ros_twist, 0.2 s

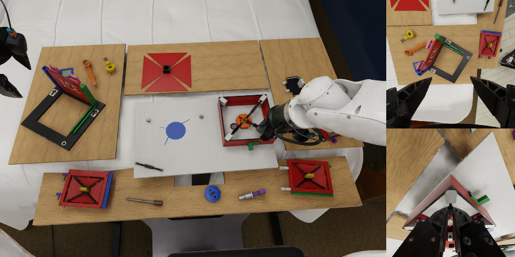R 416 -179 75, 26 28 -93, -73 69 0, 7. L 478 447 249, 0 0 -100, -100 -2 0, 83. Camera 89 34 735, 44 -2 -90, -4 -100 0

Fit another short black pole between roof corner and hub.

right_twist: {linear: {x: -0.017, y: -0.016, z: -0.007}, angular: {x: -0.15, y: 0.15, z: -0.01}}
right_gripper: {position: 0.000}
left_twist: {linear: {x: 0.000, y: 0.000, z: 0.000}, angular: {x: 0.00, y: 0.00, z: 0.00}}
left_gripper: {position: 0.083}
